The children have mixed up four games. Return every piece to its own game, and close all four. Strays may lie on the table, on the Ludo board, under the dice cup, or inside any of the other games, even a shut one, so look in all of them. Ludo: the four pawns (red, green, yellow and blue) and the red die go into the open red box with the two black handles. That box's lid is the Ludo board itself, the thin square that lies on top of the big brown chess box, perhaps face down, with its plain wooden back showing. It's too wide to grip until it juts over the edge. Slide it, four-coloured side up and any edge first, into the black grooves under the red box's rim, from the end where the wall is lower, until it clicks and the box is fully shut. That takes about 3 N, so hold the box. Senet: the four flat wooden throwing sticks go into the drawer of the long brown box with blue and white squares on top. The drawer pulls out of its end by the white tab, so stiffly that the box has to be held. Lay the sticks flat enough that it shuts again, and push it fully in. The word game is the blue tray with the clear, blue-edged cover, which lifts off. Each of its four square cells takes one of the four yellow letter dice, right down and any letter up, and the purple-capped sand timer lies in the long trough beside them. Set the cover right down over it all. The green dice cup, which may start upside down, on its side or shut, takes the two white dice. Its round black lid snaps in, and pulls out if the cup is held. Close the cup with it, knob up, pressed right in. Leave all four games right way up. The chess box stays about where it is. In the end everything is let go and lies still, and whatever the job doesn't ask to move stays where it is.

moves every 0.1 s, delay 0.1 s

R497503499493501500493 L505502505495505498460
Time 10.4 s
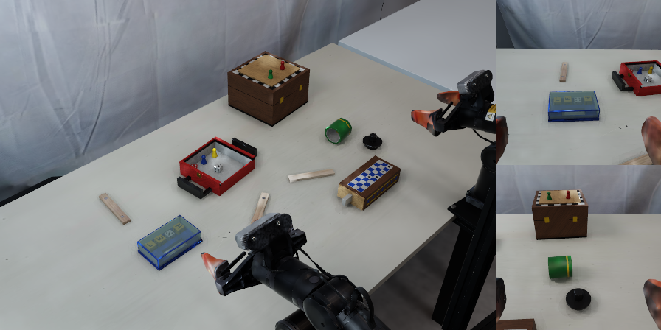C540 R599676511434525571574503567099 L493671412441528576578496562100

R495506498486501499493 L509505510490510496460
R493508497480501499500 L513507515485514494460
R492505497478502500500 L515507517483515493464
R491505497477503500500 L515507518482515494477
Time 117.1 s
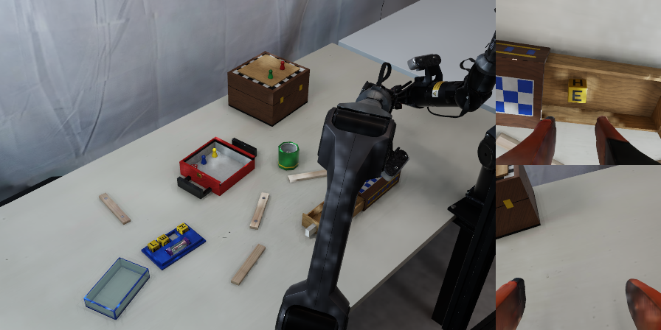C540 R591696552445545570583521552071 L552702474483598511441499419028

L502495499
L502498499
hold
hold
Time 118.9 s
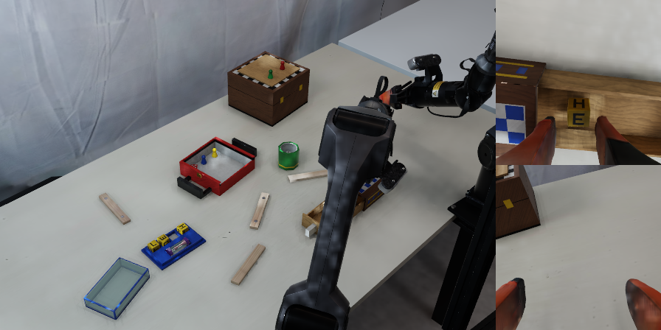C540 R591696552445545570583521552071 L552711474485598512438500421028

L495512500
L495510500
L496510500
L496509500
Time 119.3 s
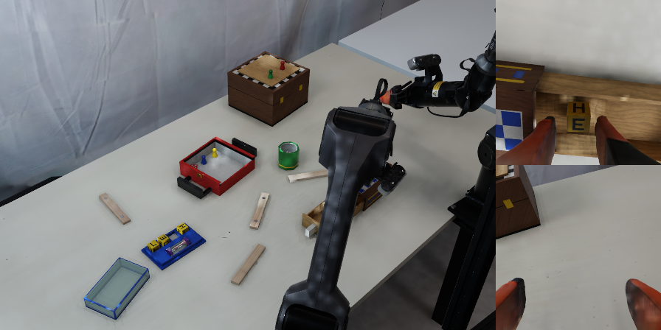C540 R591696552445545570583521552071 L552712474485598512438500421028

L496509500
L496508500
L497505500
L498502500
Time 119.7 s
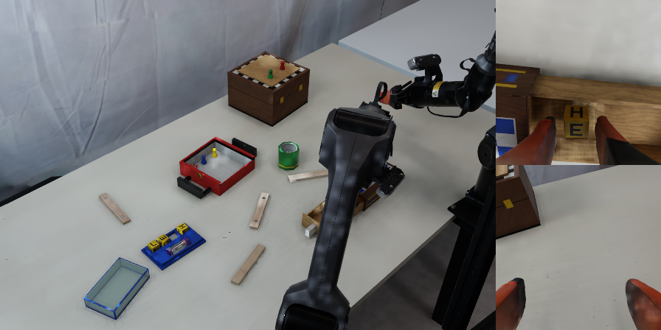C540 R591696552445545570583521552071 L551714474484598511438499422028

hold
hold
hold
hold
L500500500500500500482
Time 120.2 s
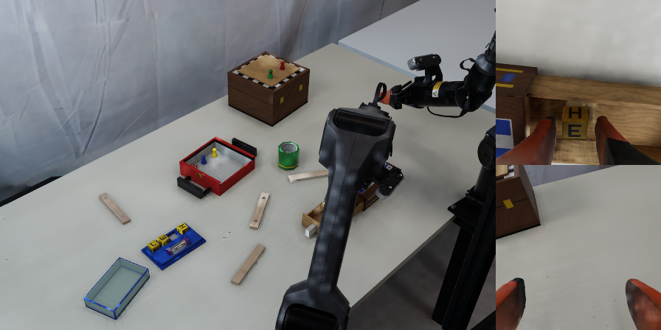C540 R591696552445545570583521552071 L551714474484598511438499421028

L500500500500500500482
L500500500500500500491
L500500500500500500493
L500500500500500500493
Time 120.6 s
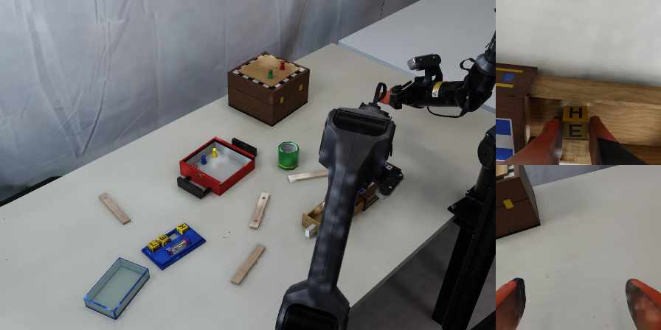C540 R591696552445545570583521552071 L551714474484598511438499421017

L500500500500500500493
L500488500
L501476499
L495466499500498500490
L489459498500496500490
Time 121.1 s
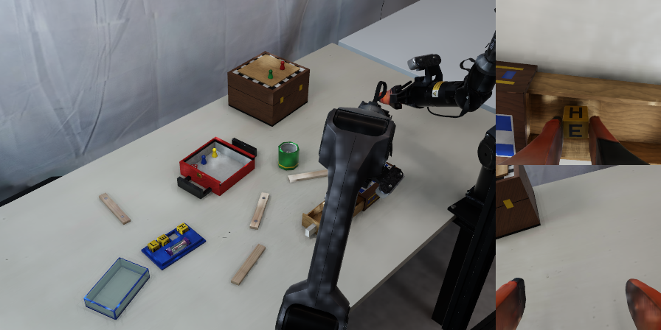C540 R591696552445545570583521552071 L551712474484598511439499421017

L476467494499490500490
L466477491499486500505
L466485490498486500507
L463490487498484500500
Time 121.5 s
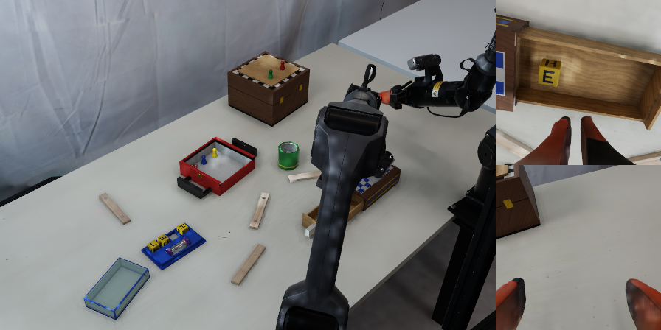C540 R591696552445545570583521552071 L543704474482598509447498415007

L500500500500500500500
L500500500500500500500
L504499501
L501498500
